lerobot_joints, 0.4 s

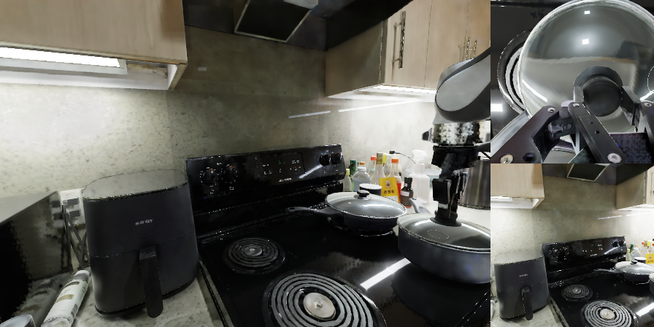R joints -11 -15 -26 -144 -8 131 -23, 354 -267 148, 0 0 -100, 11 99 0, 42. Camera 253 411 365, 81 -56 -15, -58 -82 -5
{"j1.pos": -11.2, "j2.pos": -14.7, "j3.pos": -25.8, "j4.pos": -143.8, "j5.pos": -7.9, "j6.pos": 131.0, "j7.pos": -23.3, "grip.pos": 48}

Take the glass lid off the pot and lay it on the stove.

{"j1.pos": -9.9, "j2.pos": -17.2, "j3.pos": -23.6, "j4.pos": -139.2, "j5.pos": -8.0, "j6.pos": 123.3, "j7.pos": -20.7, "grip.pos": 1}
